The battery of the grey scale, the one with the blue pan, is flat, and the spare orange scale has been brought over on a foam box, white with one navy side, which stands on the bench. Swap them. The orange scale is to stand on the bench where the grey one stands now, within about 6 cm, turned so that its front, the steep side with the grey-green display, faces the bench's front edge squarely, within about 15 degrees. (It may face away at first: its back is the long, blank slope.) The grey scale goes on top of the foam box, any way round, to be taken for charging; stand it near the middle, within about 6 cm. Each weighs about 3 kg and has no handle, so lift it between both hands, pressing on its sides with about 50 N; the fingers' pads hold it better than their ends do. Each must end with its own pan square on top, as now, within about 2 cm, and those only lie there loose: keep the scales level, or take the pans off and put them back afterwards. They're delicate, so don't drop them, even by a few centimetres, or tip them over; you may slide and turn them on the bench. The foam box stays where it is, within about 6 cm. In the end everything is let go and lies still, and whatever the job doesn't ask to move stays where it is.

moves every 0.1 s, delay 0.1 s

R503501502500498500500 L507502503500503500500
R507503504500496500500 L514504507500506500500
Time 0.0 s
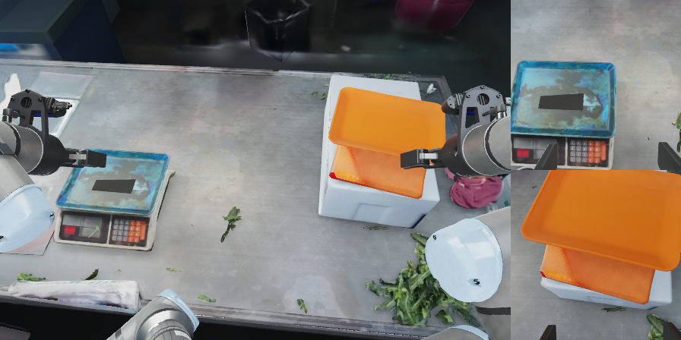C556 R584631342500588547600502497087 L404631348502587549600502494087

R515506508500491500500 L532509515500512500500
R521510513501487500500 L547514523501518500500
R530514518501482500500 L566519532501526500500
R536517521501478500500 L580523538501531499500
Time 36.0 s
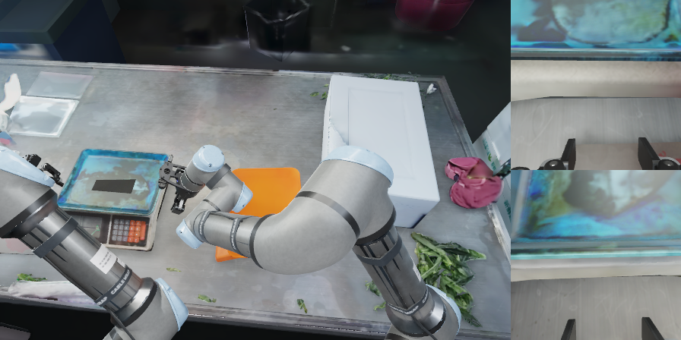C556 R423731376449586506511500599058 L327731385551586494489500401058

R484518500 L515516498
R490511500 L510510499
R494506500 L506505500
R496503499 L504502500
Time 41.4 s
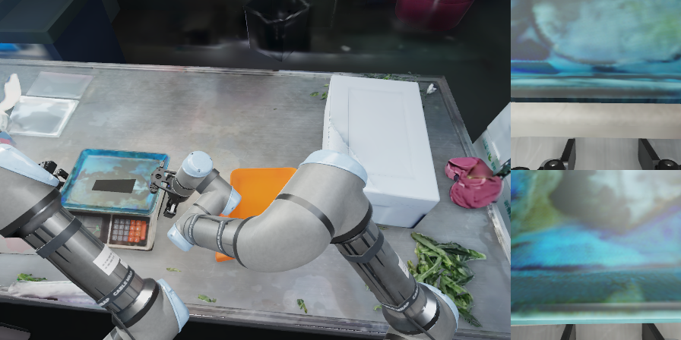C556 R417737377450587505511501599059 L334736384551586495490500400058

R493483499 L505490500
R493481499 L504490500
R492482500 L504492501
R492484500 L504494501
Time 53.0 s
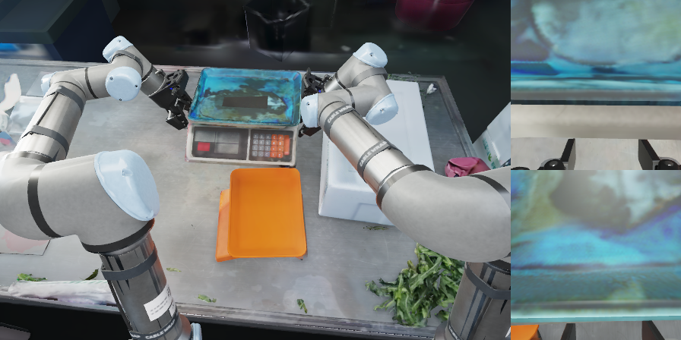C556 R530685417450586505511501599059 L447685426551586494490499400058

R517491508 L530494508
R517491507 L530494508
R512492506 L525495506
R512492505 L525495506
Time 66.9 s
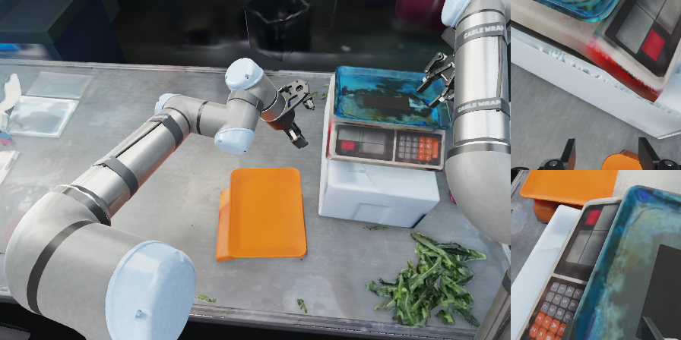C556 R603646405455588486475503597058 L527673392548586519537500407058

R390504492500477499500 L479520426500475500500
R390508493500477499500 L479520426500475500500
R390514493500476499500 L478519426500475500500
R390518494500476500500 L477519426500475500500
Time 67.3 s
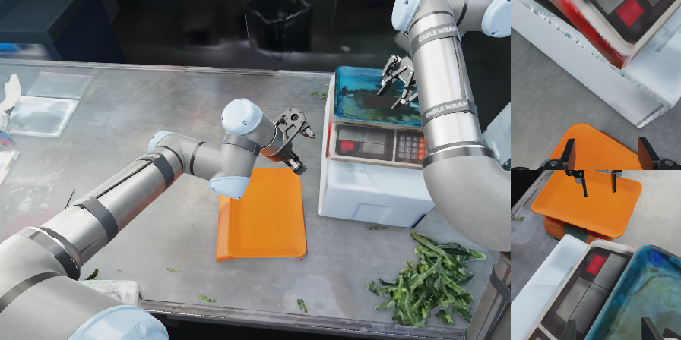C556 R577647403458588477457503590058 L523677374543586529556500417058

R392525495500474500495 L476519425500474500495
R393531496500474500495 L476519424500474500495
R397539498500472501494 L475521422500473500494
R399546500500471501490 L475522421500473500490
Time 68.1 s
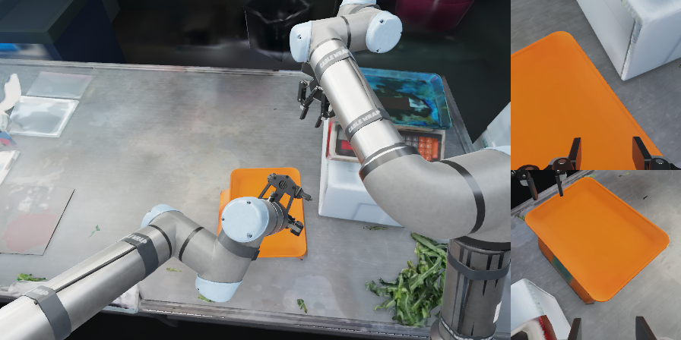C556 R529667402472587460421503562048 L512688336526586544586500449048

R431584516498466502500 L473538428500472500500
R437589518498466502500 L474543431500472500500
R444593520497466503500 L474549438500473500500
R449595521497466503500 L475553443501473500500
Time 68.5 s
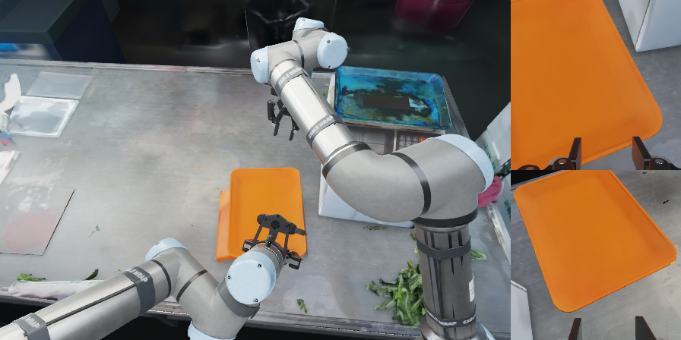C556 R513687406482586452407502538048 L507697319515586549596500471048

R456590521497468502500 L477555453501475500500
R461584520497470502500 L479555461501478501500
R469569516497476502500 L483547471501482501500
R475555513498481501500 L486539480500486501500
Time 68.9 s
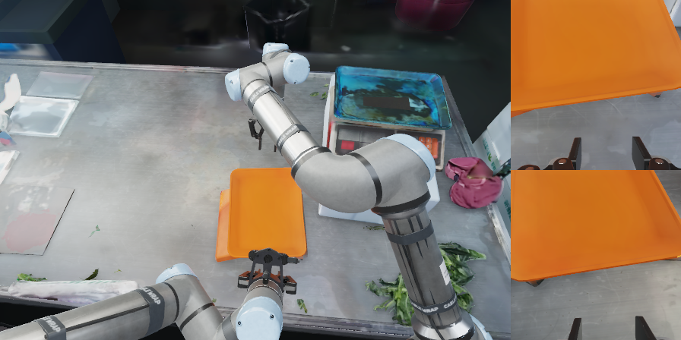C556 R503708411494585447401501513048 L502710307505586551600500490048

R483537508498487501500 L491527488500491500500
R489522505499492500500 L494517493500494500500
R493512502499495500500 L497509497500497500500
R496506501 L498505499
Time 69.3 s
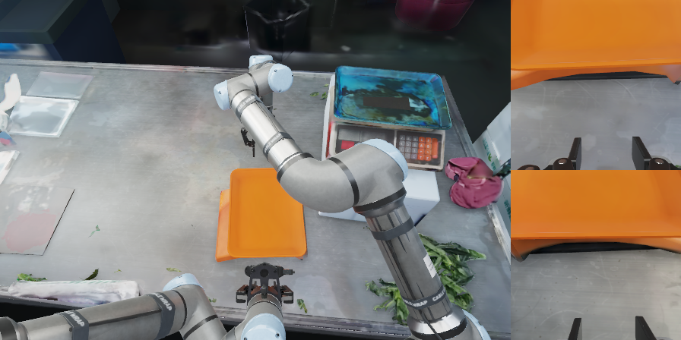C556 R499716413499584445400500503048 L500716304501586551600500498048

R497503500 L499502500
R498501500
hold
hold
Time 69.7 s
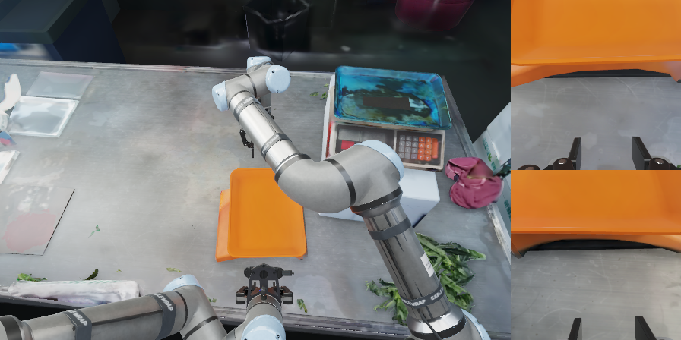C556 R499717413499583445400500501048 L499717304501586552600500498048

hold
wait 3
R501508491502501500500 L500508507
R501516483 L500515515498500500500
R501526469504501500500 L500527527496500500500
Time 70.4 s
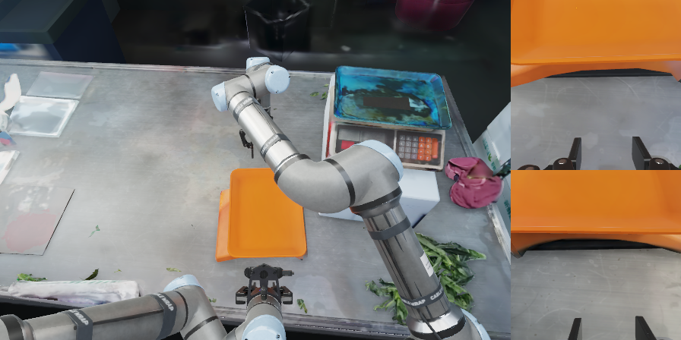C556 R498719412500584445400500501048 L499718305501586552600500498048

R501534459506500500500 L499537535495500500500
R502539454506500500500 L499542539494500500500
R502541451507500500500 L498544541494500500500
R502535457506500500500 L498538535495500500500
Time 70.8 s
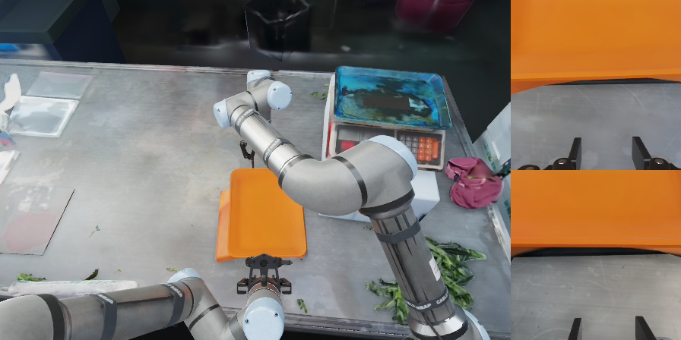C556 R499728402499586450400500502048 L499728314500588547600500498048

R502529464505500500500 L499531530496499500500
R502521474503500500500 L500522522497499500500
R501514482 L500515516
R501508489 L500509510
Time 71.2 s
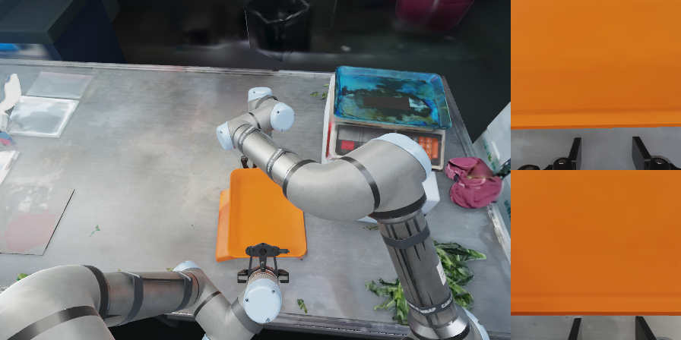C556 R499734395499588452400500502048 L499734320500589545600501499048

R500504494 L500505506
R500502497 L500503504
L500501502
hold
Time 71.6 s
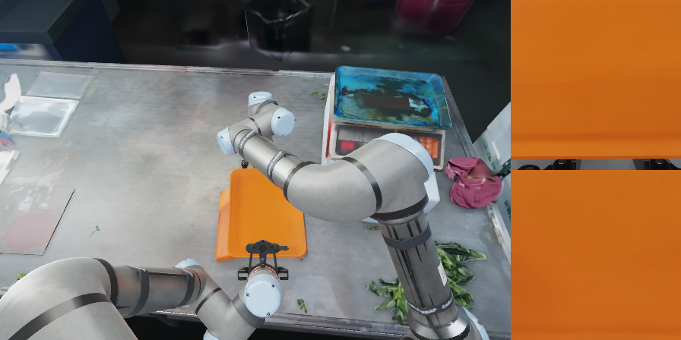C556 R499735393500588452400500502048 L499735321500590544600501499048

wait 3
R500500499 L501501500
R500501499 L500502500
hold
R500502499 L500503501
R500503499 L500503501
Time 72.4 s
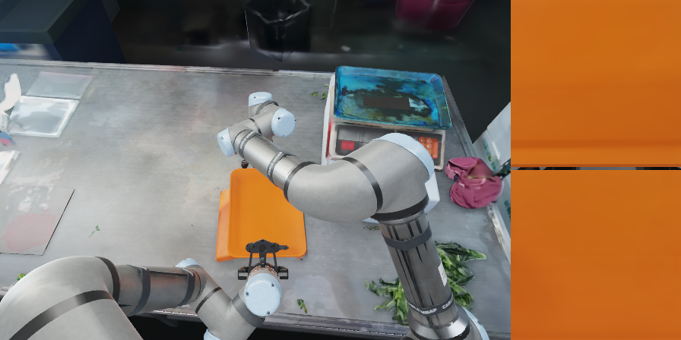C556 R499735393499588453400500502048 L499735322500590544600500499048

R500503499 L500503501
R500503499 L500503501
R500503499 L500503501
R500503500 L500503500
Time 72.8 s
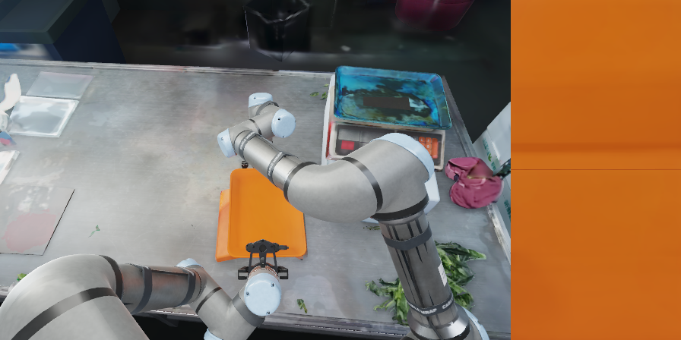C556 R499736393499588453400500502048 L499736322500590544600500499048

R500503499 L500503500
R500504499 L500503501
R500504499 L500503500
R500504499 L500503501
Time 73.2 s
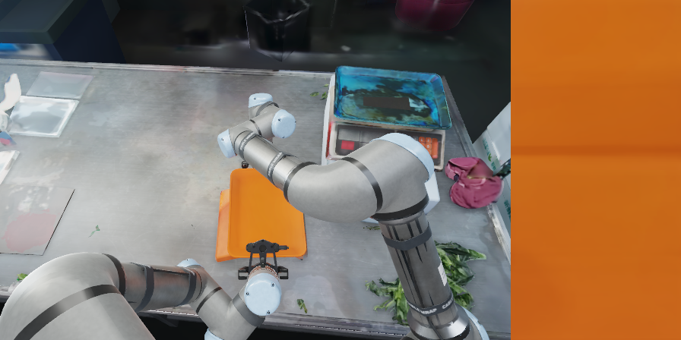C556 R499736393499588453400500502048 L499736322500590544600500499048

R500504499 L500503501
R500504499 L500503500
R500500500 L500500500
L500500500
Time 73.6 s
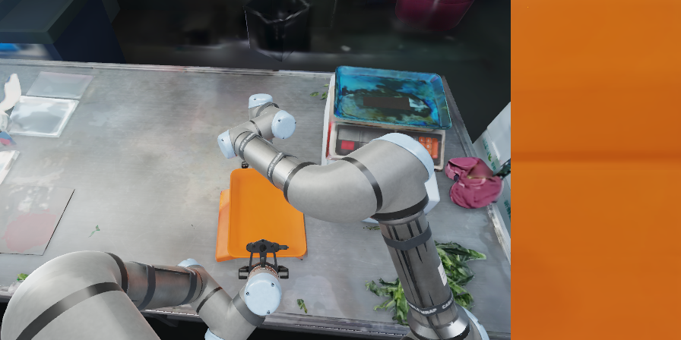C556 R499737393499588453400500502048 L499737322500589545600500499048

L500499500
hold
R500501500
R500502500
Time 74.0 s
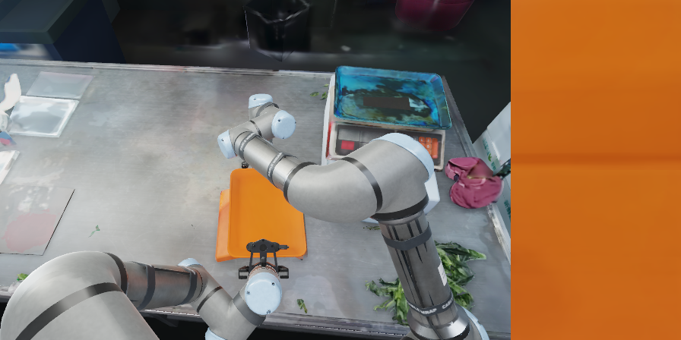C556 R499736393499588453400500502048 L499736322500590544600500499048

R500503500
R500503500
R500504500
R500504500
R500500500
hold
R500499500
R500498500
hold
R501498497 L499500502
R501498495 L499499503
R501498495 L499499503
R501498495 L499499502
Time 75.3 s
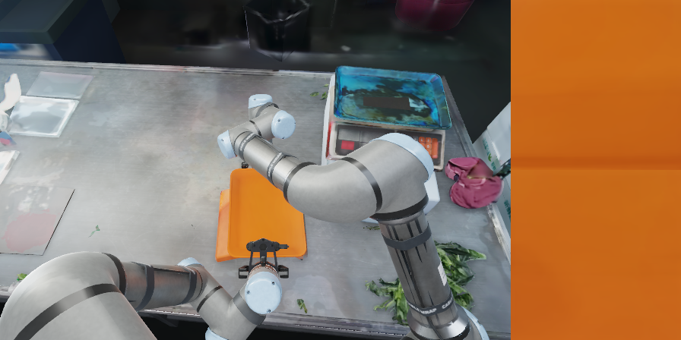C556 R499737392499588452400500502049 L499736323500590544600500499048

R501498497
R500498498
hold
hold
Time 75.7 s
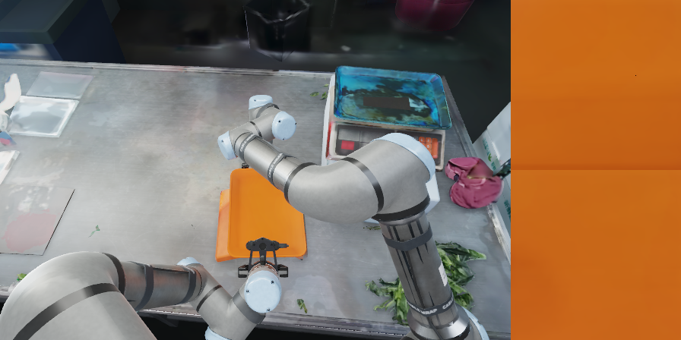C556 R500736391500588452400500502049 L499736323500590544600500499048

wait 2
L500502500
L500503501
R500501498 L500503503
R500501496 L500503505
R500502495 L500502506
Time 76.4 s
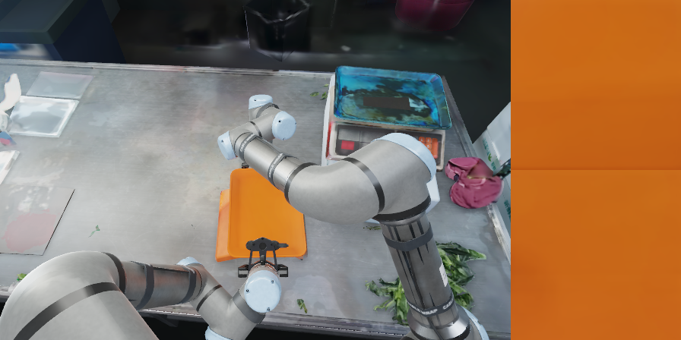C556 R500736391499588453400500502049 L499736324500590544600500499048

R500502494 L500500506
R500502494 L500499506
R500501494 L500498505
R500501495 L500498506
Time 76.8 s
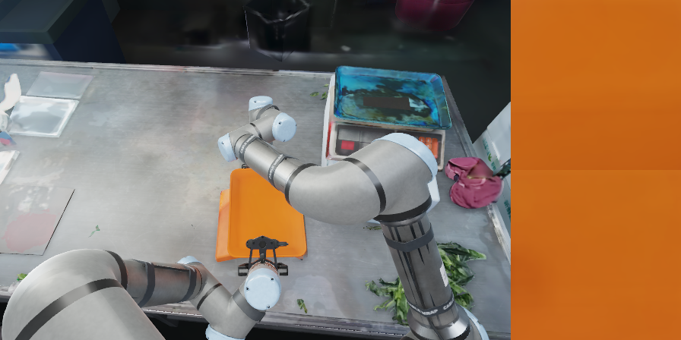C556 R500736390499588453400500502049 L499737324500590544600500499048

R500500494 L500498506
R500500494 L501497506
R500500494 L501497506
R499499494 L501497506
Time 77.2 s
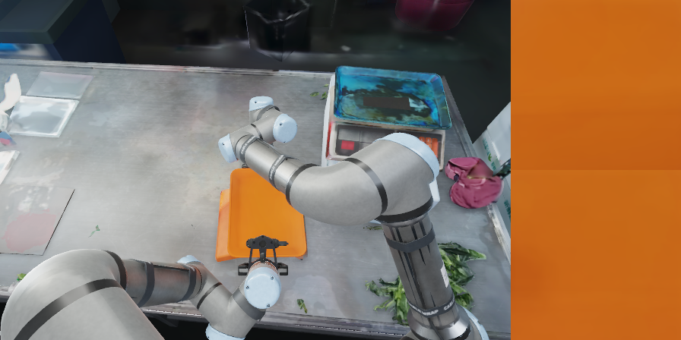C556 R500736390499589454400500502049 L499737324500590543600500499049

R499499495 L501496506
R499498496 L501495507
R499498496 L501495507
R499497496 L501494507
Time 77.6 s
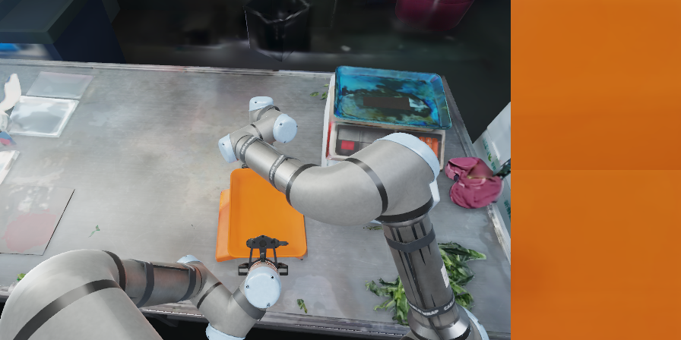C556 R500736390499589454400500502049 L499737324500590543600501499048

R499497496 L501494506
R499495496 L501492506
R499494496 L501490506
R499491496 L501487505
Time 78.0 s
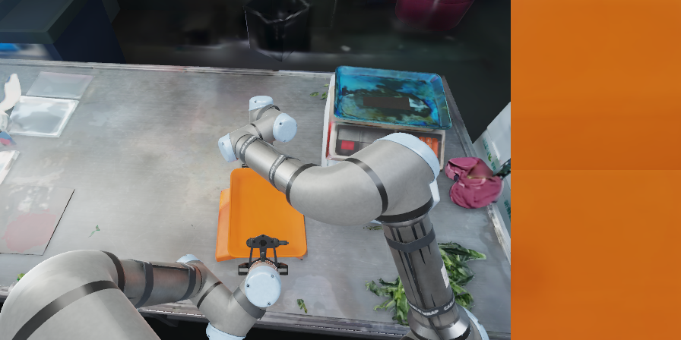C556 R500735390499589454400500502049 L499736324500590543600501499048

R499489497 L502485506
R499491497 L502487506
R498492497 L502489505
R498492496 L502492505
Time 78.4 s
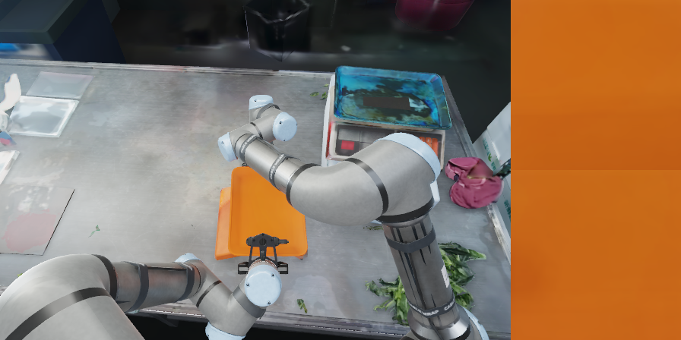C556 R500735390499589454400500501049 L499734325500590543600501499048

R499493496 L501494505
R499495496 L502494505
R499497496 L502495505
R498497496 L502495505
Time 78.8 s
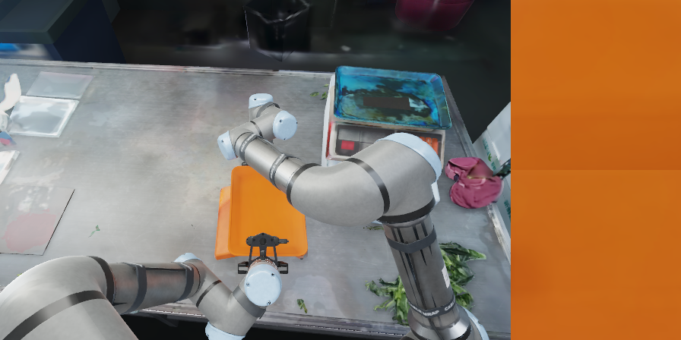C556 R500733390499589454400500501049 L499734325500590543600501499048

R498498496 L502495505
R498498496 L502495505
R498499496 L502495505
R498499496 L502495505
R498499496 L502495505
R497499497 L500494506
R496499498 L499494507
R493499499 L496493508
R490499501 L493494510
R487499502 L490494511
R484499503 L487494512
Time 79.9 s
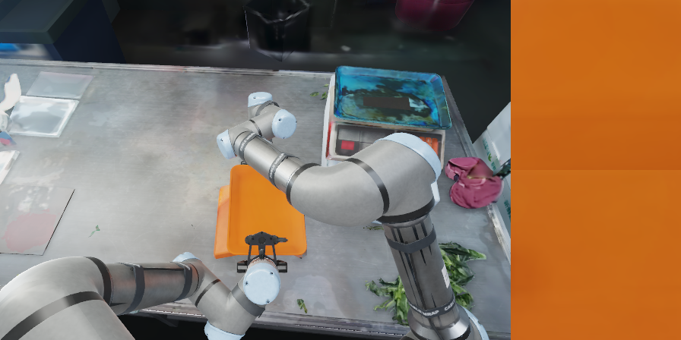C556 R498733391499589454400500501049 L497733325500590543600501499048

R481498505 L484493514
R479498506 L482492515
R478498507 L481492516
R477498508 L481492517
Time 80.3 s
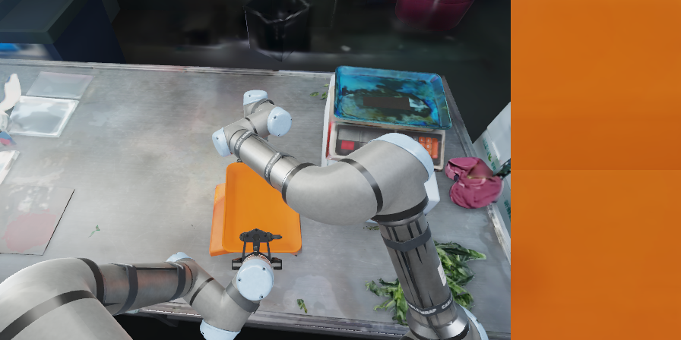C556 R494732393499589454400500501049 L493733328500590543600501499048

R477498508 L480492517
R477497508 L480492517
R477497508 L480492517
R477497508 L480492517
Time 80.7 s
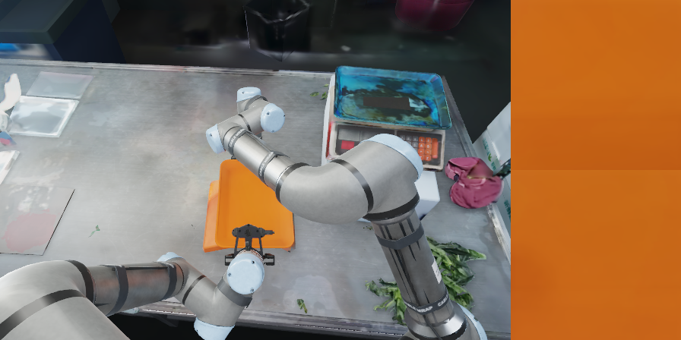C556 R489731396499589454400500501049 L488732331500590543600501499048

R482498505 L485493515
R482498506 L485493515
R482498507 L485492516
R481498508 L484492518
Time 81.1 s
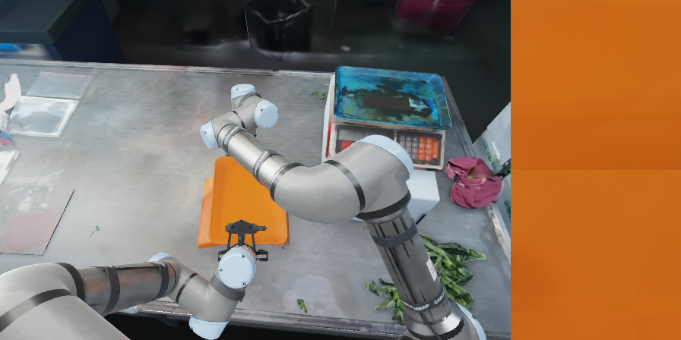C556 R485730398499589454400500501049 L484731333500590543600501499048

R480497509 L483491519
R479497510 L482491520
R479497510 L482491520
R478497510 L482491520
